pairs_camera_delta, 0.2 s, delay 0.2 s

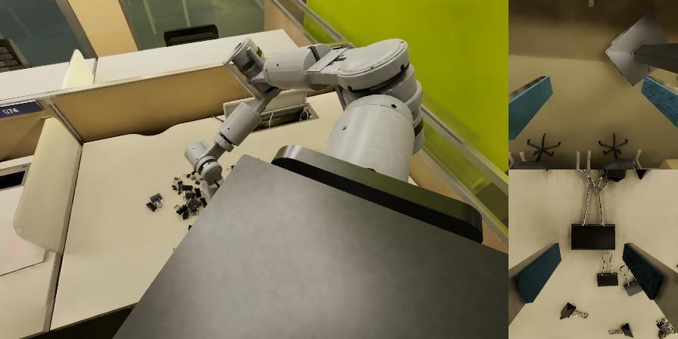R -106 197 882, 1 60 80, -61 -62 48, 66. L -549 477 228, 7 58 81, 93 -33 16, 94. Base. Head -63 52. Camera 861, -2 -61 -80

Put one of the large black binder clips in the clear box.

R: position x=+1 y=+12 z=+16 grip=-1 | L: position x=+0 y=+0 z=+0 rotation rx=+0.0 ry=+0.1 rz=-0.1 | base forward=+0 left=+0 turn_left=+0.0 | head pan=+0.1 tilt=+0.0
